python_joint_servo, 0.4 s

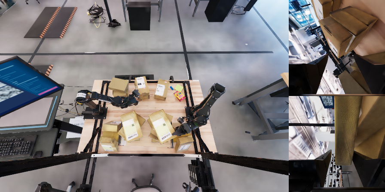R joints 52 61 34 25 28 90, -230 -172 313, -40 92 -2, 2 -1 -100, 49. L joints 4 90 47 1 -53 82, 159 101 159, 82 -39 -41, -12 59 -80, 68. Camera -302 8 1051, 43 1 -90, 0 -100 -1
right.servo_j([0.900, 1.058, 0.599, 0.445, 0.488, 1.564])
right.gripper.move(0.049)
left.servo_j([0.073, 1.579, 0.815, 0.024, -0.927, 1.439])
left.gripper.move(0.068)

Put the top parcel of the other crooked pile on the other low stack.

right.servo_j([0.900, 1.061, 0.588, 0.459, 0.488, 1.566])
right.gripper.move(0.022)
